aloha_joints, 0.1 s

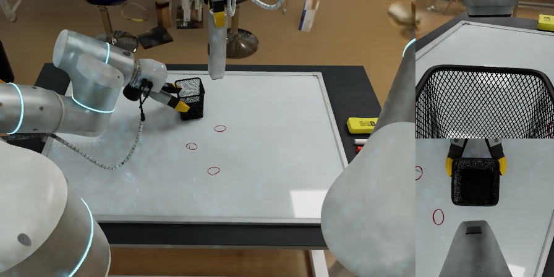R joints -132 38 26 70 -63 -2 24, 884 -16 321, -5 -1 -100, 97 23 -5, 50. L joints 85 50 41 93 5 64 20, 854 74 69, 17 -83 -54, -98 -21 1, 78. Camera 59 30 833, 64 -2 -77, -3 -100 0
[1.489, 0.870, 0.711, 1.630, 0.082, 1.119, 0.352, 0.58, -2.303, 0.663, 0.451, 1.226, -1.091, -0.027, 0.428, 0.37]

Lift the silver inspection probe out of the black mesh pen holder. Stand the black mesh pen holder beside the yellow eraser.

[1.559, 0.875, 0.626, 1.696, 0.101, 1.153, 0.281, 0.27, -2.230, 0.730, 0.323, 1.226, -1.094, -0.008, 0.338, 0.07]
